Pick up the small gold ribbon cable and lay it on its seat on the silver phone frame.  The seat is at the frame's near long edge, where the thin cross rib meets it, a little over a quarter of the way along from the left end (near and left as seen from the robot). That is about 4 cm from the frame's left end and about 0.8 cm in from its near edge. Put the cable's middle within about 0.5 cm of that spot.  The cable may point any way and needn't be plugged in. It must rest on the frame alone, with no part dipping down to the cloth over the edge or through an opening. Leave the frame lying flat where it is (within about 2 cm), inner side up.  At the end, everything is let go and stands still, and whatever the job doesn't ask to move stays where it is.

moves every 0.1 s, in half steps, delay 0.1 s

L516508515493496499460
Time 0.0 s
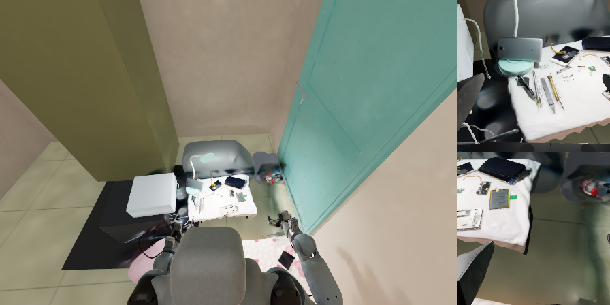C547 R575776376478559578596501527102e609728227 L438773372513528595599502486102e415749211

L532516531486494499460
L551512545485494496460e508552570
L551512551484492498460e508556583
L556518552481492498460
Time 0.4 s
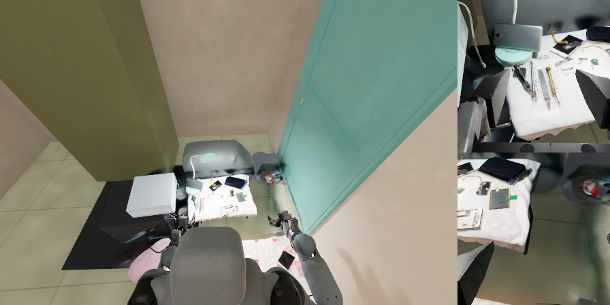C547 R575776376478559578596501527102e609728227 L443777378508539592600500491054e418756220

L541510535490496497471
L540510537490496497486e505530568
L539526541483492499500e469530603
L556522552483494499500
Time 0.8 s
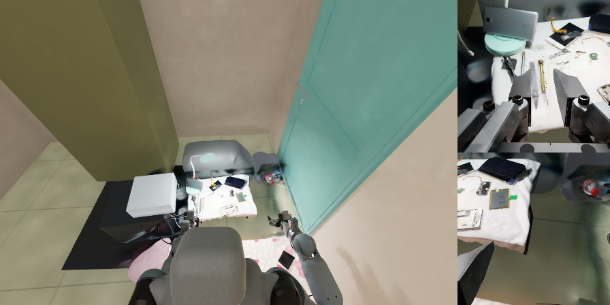C547 R575776376478559578596501527102e609728227 L452782386503551586600497498019e419764238

L538514535489496501500
L537514537488498503500e452500612
L544526540483494499500e468500630
L548522556483492502500
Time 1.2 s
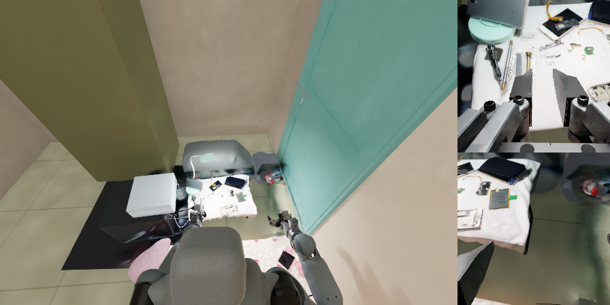C547 R575776376478559578596501527102e609728227 L460787394499561580600496504019e411766260

L534516537489496501500
L533518536487496500500e515496578
L536532539483492499500e526494592
L545528553483492499500
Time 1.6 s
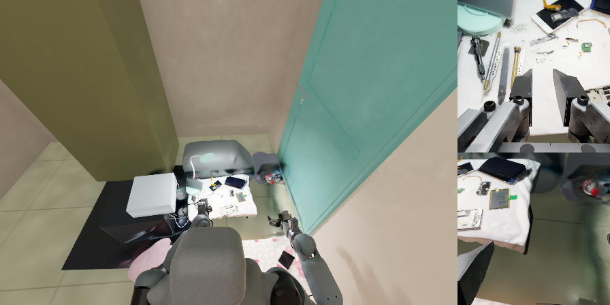C547 R575776376478559578596501527102e609728227 L467791400497568573600496508019e413767277

L531522535487494500500
L527526534487494500500e525486568
L533538539480492499500e529478582
L537538550479490501500
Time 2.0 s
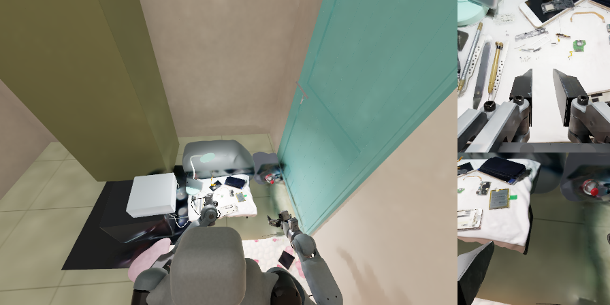C547 R575776376478559578596501527102e609728227 L474797408494576564599496514019e421765292

L525524536487494500500
L519534531487494500500e517474559
L523546536482490501500e521464573
L525544543480490502500
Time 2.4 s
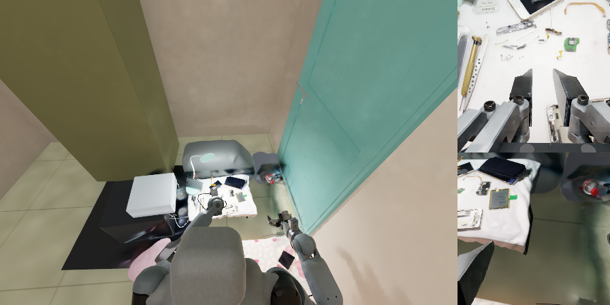C547 R575776376478559578596501527102e609728227 L481805416491584553598497521019e430760306

L519532531487494500500
L507534521492496501500e502472542
L502536517492496501500e490470541
L496530518493496502500
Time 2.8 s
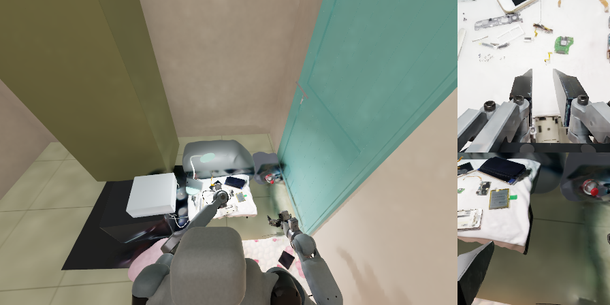C547 R575776376478559578596501527102e609728227 L485812421490588546597499524019e434755316

L500526513494496501500
L504522508e493476528
L504516508e485472532
L494512511498500503500
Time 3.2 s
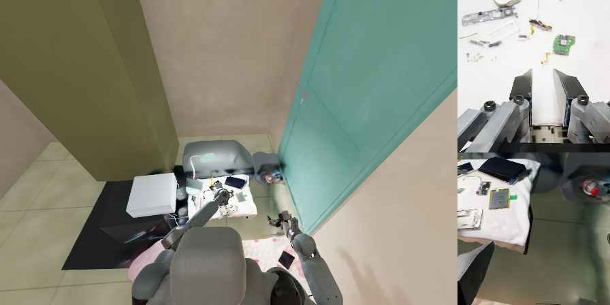C547 R575776376478559578596501527102e609728227 L486816423490590543597499526019e434751321

L499514507
L502514507497498500500
L502514507e490472528
L501508506e479466532
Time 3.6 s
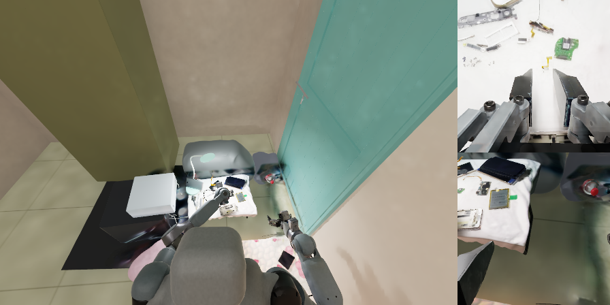C547 R575776376478559578596501527102e609728227 L487819423490591541596499527019e434749324

L489498507
L495498503
hold
hold
